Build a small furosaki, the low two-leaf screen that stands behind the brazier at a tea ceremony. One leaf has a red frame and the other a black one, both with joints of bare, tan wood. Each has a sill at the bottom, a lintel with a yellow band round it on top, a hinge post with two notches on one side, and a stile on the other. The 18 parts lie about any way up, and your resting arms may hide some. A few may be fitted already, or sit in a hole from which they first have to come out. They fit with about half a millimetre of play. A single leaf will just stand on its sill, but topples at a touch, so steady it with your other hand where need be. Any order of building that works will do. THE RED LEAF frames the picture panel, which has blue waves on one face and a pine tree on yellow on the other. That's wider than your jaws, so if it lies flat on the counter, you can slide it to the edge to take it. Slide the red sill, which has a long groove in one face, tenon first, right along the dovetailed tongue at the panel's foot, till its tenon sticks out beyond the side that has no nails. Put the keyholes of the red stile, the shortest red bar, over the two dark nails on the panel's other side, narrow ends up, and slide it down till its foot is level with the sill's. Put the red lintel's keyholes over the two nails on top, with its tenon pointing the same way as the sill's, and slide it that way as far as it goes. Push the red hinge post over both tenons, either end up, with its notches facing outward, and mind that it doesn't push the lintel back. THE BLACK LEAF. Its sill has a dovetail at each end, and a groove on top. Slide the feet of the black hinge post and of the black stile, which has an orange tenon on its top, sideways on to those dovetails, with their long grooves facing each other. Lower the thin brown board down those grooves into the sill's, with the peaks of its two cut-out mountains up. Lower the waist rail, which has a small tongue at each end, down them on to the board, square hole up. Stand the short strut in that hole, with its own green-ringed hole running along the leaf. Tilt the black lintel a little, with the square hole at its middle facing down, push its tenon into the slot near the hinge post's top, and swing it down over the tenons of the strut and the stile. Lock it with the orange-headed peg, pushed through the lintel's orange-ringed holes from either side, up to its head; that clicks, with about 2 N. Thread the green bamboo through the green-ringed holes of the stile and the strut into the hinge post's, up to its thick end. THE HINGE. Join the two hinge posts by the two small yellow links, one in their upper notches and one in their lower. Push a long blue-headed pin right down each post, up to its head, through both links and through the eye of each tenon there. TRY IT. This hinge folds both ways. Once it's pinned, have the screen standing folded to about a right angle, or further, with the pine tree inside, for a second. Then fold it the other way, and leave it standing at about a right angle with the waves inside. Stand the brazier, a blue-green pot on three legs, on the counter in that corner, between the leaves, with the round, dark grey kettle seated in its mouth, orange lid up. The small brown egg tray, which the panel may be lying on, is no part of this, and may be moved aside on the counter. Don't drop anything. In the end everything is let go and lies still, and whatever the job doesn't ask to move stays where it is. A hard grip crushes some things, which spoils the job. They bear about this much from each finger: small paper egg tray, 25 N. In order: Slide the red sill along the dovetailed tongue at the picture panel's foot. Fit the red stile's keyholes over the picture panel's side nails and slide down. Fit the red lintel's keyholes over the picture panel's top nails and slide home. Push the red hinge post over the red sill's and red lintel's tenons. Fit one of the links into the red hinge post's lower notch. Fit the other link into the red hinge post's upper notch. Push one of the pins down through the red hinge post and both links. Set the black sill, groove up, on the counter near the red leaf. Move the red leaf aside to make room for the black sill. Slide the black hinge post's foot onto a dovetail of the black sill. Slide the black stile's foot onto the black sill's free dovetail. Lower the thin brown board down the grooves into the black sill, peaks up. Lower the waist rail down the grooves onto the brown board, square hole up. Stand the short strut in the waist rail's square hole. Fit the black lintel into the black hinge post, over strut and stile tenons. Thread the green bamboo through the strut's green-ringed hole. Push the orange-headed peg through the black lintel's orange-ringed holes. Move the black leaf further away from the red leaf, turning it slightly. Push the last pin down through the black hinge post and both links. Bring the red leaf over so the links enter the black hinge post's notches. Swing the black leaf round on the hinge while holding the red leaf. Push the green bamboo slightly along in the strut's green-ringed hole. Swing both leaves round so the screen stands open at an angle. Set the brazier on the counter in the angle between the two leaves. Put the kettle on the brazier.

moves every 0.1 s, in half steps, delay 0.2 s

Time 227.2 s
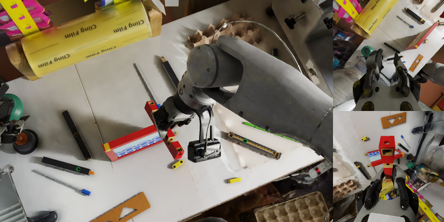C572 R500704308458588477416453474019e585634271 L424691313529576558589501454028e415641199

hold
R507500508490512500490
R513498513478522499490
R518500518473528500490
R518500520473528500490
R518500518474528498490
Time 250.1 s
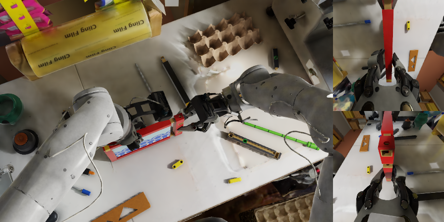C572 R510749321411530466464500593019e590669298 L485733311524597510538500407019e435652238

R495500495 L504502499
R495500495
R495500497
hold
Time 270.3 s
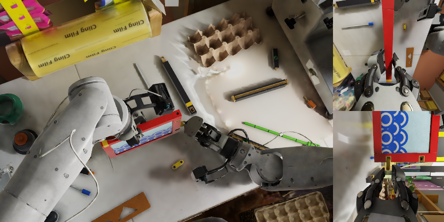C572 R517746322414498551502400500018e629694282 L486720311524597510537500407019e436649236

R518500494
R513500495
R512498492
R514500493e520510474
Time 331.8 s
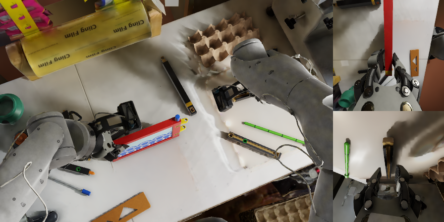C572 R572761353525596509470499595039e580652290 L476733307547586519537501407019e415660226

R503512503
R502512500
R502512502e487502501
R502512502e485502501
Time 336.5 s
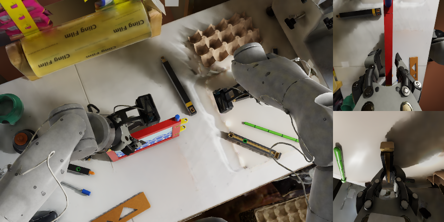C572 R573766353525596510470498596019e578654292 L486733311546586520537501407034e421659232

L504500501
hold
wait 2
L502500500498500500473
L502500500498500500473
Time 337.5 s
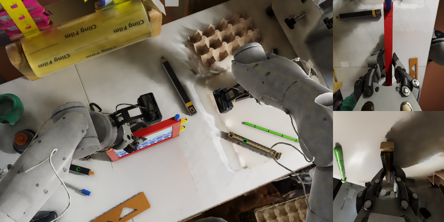C572 R573766353525596510470498596019e578654292 L487733312546586519538500407019e422659233

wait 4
L500488502
L500476502
L499468504
L501462506
L501468506502498498490
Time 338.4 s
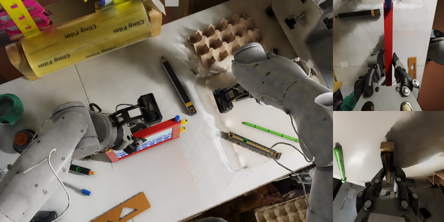C572 R573766353525596510470498596019e578654292 L487731311546587518537499407019e422658233

L500468510502496498490
L497466512502494498490
L497460514504494499490
L497460514502496500490
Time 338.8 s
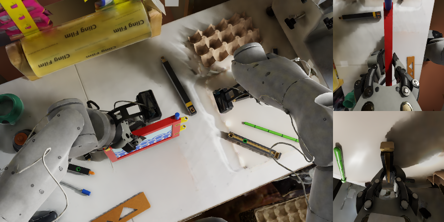C572 R573766353525596510470498596019e578654292 L487726311546587519539499408019e422656232

L495460513502494500490
L497460514502494498490
L497460512
L498470510
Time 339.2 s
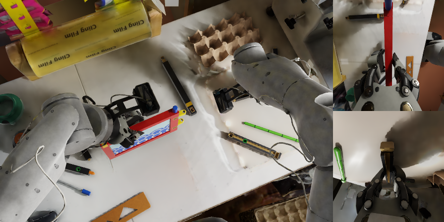C572 R573766353525596510470498596019e578654292 L486720313545587520542499409019e423654231

L500470510504496499490
L498468510502494500490
L497462512502494500490
L497460514502494498490
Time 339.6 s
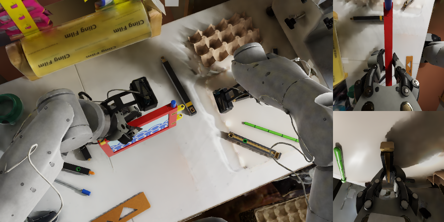C572 R573766353525596510470498596019e578654292 L485716314545587522545500411019e424652230

L497460514502494498490
L497462514502496498490
L499462512504496499490
L499464512504496499490
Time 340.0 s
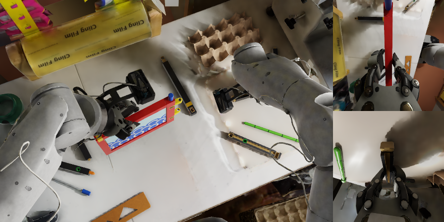C572 R573766353525596510470498596019e578654292 L484710316544587523548499412019e425650230

L497464512502494498490
L495464513502494498490
L495462515502494500490
L497462516502494500490e516484500
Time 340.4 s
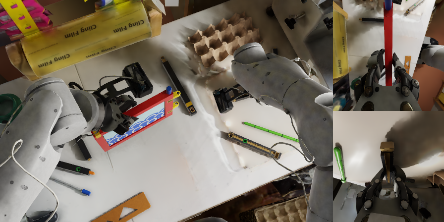C572 R573766353525596510470498596019e578654292 L483705317543587525551500414019e426649229

L497460516502494498490
L493464515502494498490
L492464517502494498490
L495470513
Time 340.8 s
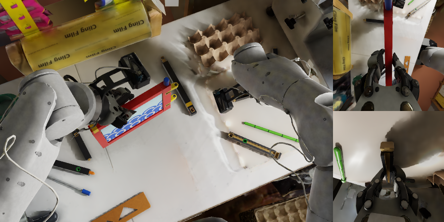C572 R573766353525596510470498596019e578654292 L482699319542587527554500416019e429647230

L494472517502496500490
L491474521502494500490
L491474523502492498490
L489474524502492498490
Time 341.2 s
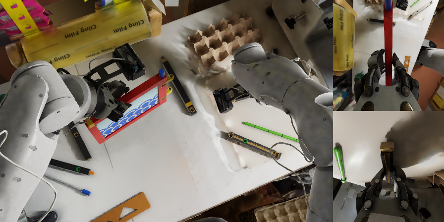C572 R573766353525596510470498596019e578654292 L480695322540587528557500418019e431646231

L491478521502494498490
L491484523
L488488526502496498490
L486490528502492498490
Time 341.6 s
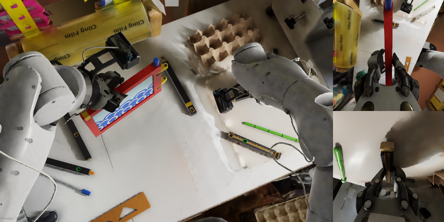C572 R573766353525596510470498596019e578654292 L478692326539587530561500421019e433646233

L486490528500494498490
L487492524500494498490
L488496526500494498490
L486498526502494500490
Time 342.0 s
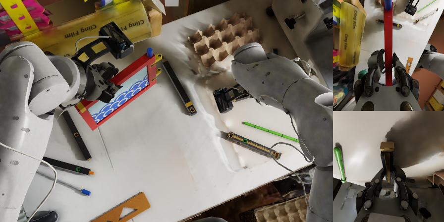C572 R573766353525596510470498596019e578654292 L475691331538587532564500423019e435648236

L486502528502494500490
L486502528500494498490
L487502524500494498490
L489508522502494498490
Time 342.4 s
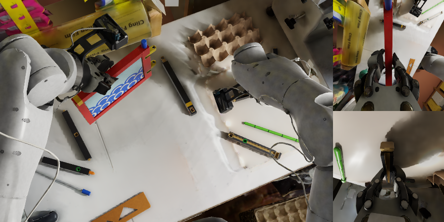C572 R573766353525596510470498596019e578654292 L472691336537587534567501425019e438650239

L489512520502494498490
L487514520500492498490
L487514522500492500490e514508511
L489512520
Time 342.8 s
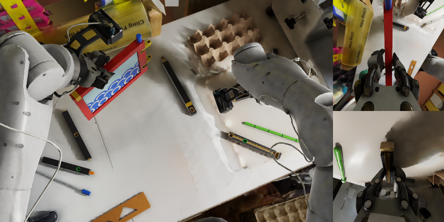C572 R573766353525596510470498596019e578654292 L470694340536587535570500428019e440653241

L492516517502496500490
L493518515502494498490
L494522511500494498490
L492524510500494498490
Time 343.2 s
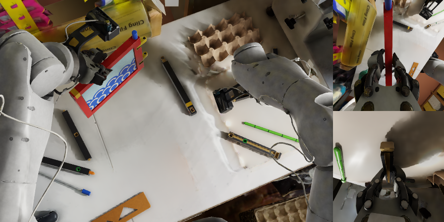C572 R573766353525596510470498596019e578654292 L468698343534587536572501431019e441655243

L492520510502494500490
L492520510502494500490
L494520509500494498490
L492524508500494498490
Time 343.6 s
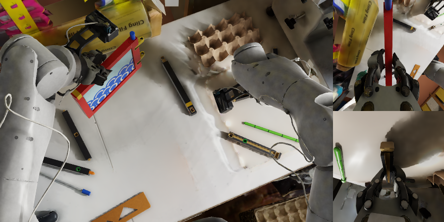C572 R573766353525596510470498596019e578654292 L467703345532587538575501434019e441656244

L492524510500494500490
L494520509
L496520509502496498490
L495522511502494498490
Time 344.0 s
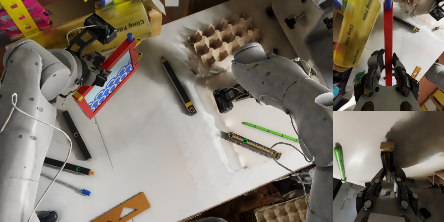C572 R573766353525596510470498596019e578654292 L465709346531587538577500437019e440658244

L492524508500494500490
L494524509500494500490
L498520510
L498522508502496500490
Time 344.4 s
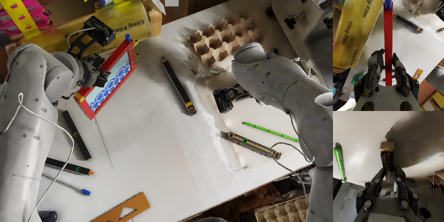C572 R573766353525596510470498596019e578654292 L464714348530587540580500440019e439660245

L496520509502494498490
L494518507
L492516508500496500490
L494514509502494500490
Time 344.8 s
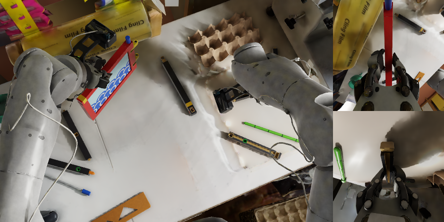C572 R573766353525596510470498596019e578654292 L464719349529587541581500442019e439661246

L496510509
L497508505
L497506505
L499506506502498498490
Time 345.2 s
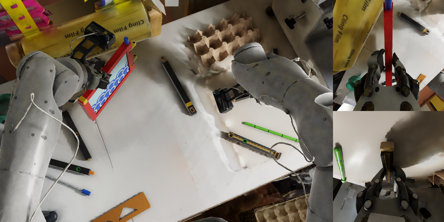C572 R573766353525596510470498596019e578654292 L463723350528587542583501444019e439663246

L499506506
L499508504
L497506505500498500490
L497504505
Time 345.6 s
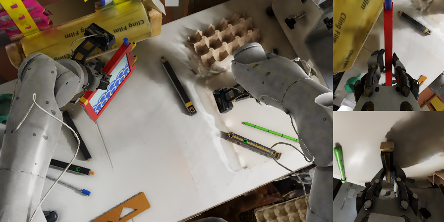C572 R573766353525596510470498596019e578654292 L463725351528586542583501444019e439664247

L499502504
L499504504
L499504506
L497504505502498500490
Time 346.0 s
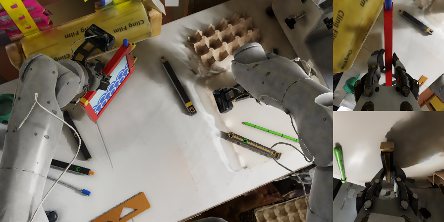C572 R573766353525596510470498596019e578654292 L463727351527587542583500445019e439665247

L499502506
L499504504
L497504503500498498490
L497506503
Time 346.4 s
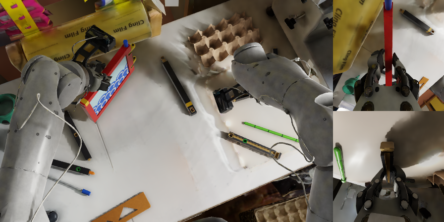C572 R573766353525596510470498596019e578654292 L463729351527587542584501445019e439665247

L497500503
L499496504
L499494506
L499494504
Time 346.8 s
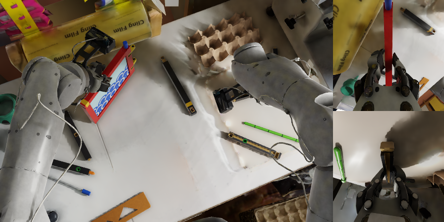C572 R573766353525596510470498596019e578654292 L462731351527587542584500446019e439666248

L499494504
L501492504
L499492504
L502494502
L502496500
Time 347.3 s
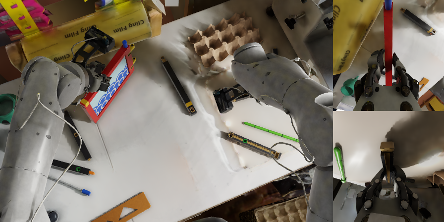C572 R573766353525596510470498596019e578654292 L462730351527587542584500446019e439666248

hold
hold
hold
hold
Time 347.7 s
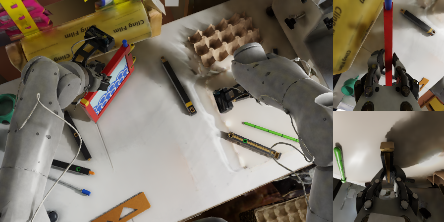C572 R573766353525596510470498596019e578654292 L462730352527587542584500446019e439666248

L500504500
L500508500502500500490
L498510498
L497512495
L495510497
L497510497502498502490
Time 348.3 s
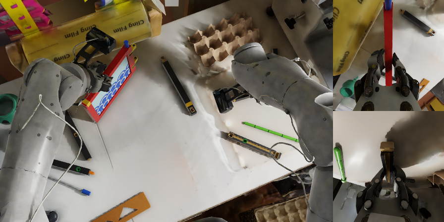C572 R573766353525596510470498596019e578654292 L463731351527586543584500446019e438666247

L496508499
L496504499
L494504499
L494504499
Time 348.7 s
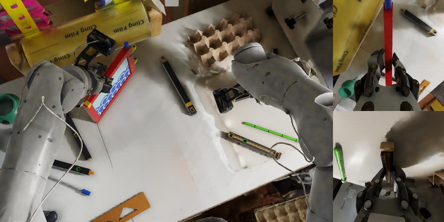C572 R573766353525596510470498596019e578654292 L463732351527586544584501446019e438665247

L496504499
L496502499
L496502499
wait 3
L498502500500500500518
L498502500500500500518
L500502500500500500513
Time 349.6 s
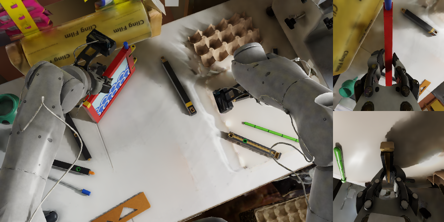C572 R573766353525596510470498596019e578654292 L463732351526586544584502447021e438665247

hold
hold
hold
hold
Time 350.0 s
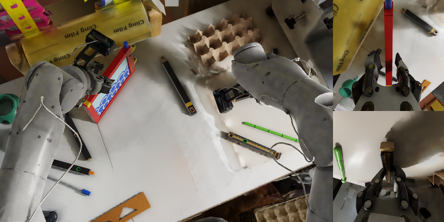C572 R573766353525596510470498596019e578654292 L462732351526586544585502447035e437665246

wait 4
L497490493
L494478489
L490470488
L493478492
L495480493
L494476489
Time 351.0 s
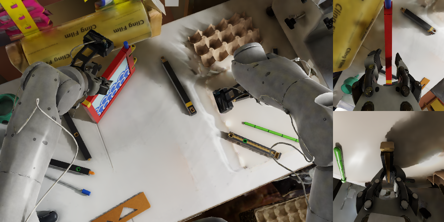C572 R573766353525596510470498596019e578654292 L462730350526586544584502447035e436663245

L492468488
L494472490
L497484495
L500494498
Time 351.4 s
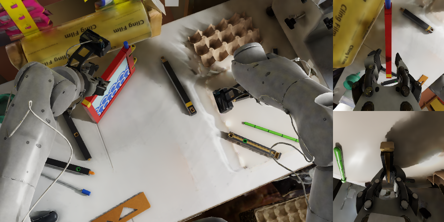C572 R573766353525596510470498596019e578654292 L460725347526586544584502446035e434660243

hold
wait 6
R495472497
R487444493
R465440490502496500490
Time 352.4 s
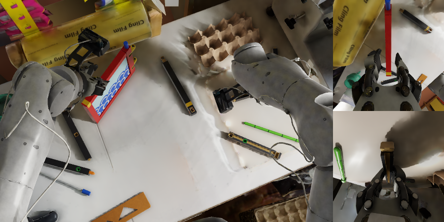C572 R573766353525596509471499596019e578654291 L460724347526586544585502447035e434659242

R449456483
R438470474
R438474474500494498490
R438476474502494498490
